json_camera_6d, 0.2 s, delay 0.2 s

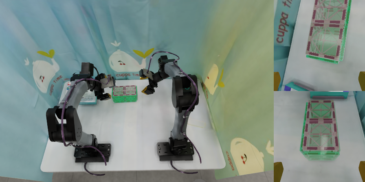R 35 -39 965, -79 38 47, -7 -83 55, 92. L -173 -18 930, 46 12 88, 23 94 -25, 92. Camera 925, -1 -54 -84
{"right": {"position": [0.035, -0.039, 0.965], "rotation": [-0.602, -0.401, -0.691, -0.073, -0.834, 0.547], "gripper": 0.092}, "left": {"position": [-0.173, -0.018, 0.930], "rotation": [0.857, -0.316, -0.408, 0.227, 0.941, -0.252], "gripper": 0.092}}

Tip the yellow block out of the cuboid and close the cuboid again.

{"done": true}
